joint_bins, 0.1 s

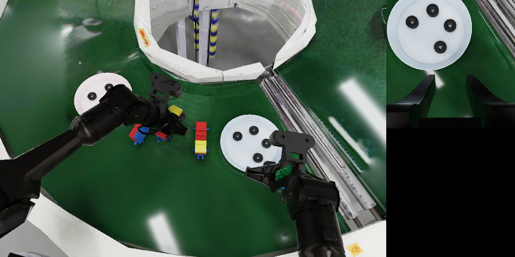R joints 6 95 -68 3 42 0, 397 -245 111, 44 7 -90, 10 -99 -3, 37. L joints -31 124 -108 3 56 -16, 471 47 77, 38 -13 -92, 24 97 -4, 31. Camera 168 -115 748, 41 13 -90, 27 -96 -1

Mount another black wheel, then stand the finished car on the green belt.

128 128 128 127 128 128 111 128 127 127 129 131 128 0
